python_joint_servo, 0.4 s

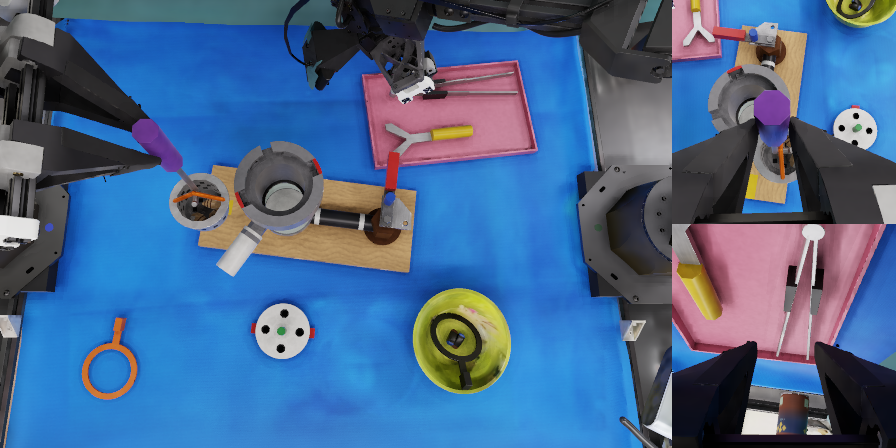R joints -27 35 -13 -14 99 -35, 222 -136 81, 0 -55 -84, 98 16 -11, 32. L joints -6 -28 12 7 62 -9, -15 128 379, 4 -69 -72, -100 -4 -1, 15. Camera -129 7 668, 21 -3 -98, 1 -100 3
right.servo_j([-0.469, 0.610, -0.221, -0.238, 1.728, -0.617])
right.gripper.move(0.032)
left.servo_j([-0.109, -0.496, 0.216, 0.126, 1.081, -0.161])
left.gripper.move(0.015)

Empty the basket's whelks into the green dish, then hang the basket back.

right.servo_j([-0.505, 0.544, -0.285, -0.009, 1.756, -0.833])
right.gripper.move(0.033)
left.servo_j([0.200, -0.313, 0.095, -0.406, 1.083, 0.540])
left.gripper.move(0.000)
